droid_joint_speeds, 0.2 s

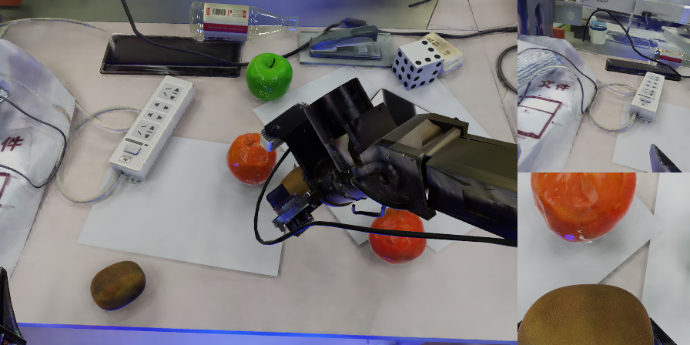R joints 30 98 66 -27 -2 -5, 360 -93 73, 38 27 -89, 58 -82 0, 67. L joints 1 1 1 -4 3 -5, 243 291 163, 99 -5 -12, -4 -99 10, 84. Camera 75 -2 602, 52 -5 -85, -10 -99 0

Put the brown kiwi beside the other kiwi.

[0.48, -0.07, 0.40, -0.48, 0.07, 0.05, 0.44, 0.00, 0.00, 0.00, 0.00, 0.00, 0.00, 0.00]
